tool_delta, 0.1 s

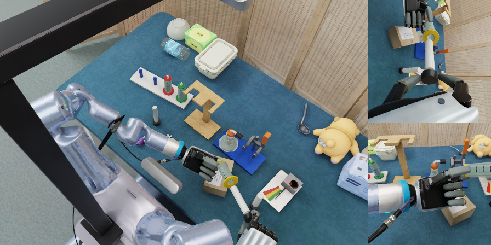R 180 939 252, 14 50 86, 40 -82 41, 31, tips 3 73 131, 5 126 139, -7 87 84, -25 86 81, -44 91 80. L 116 1002 433, 57 -63 -52, 74 67 0, 30, tips -1 68 136, 1 122 144, 11 83 87, 29 84 82, 48 90 80. Camera 1196, 0 86 51, 100 0 0

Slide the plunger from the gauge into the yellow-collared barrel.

R502499501500500500469t500500500i500500500r500500500l500500500 L503499501500500500470t500500500i500500500l500500500
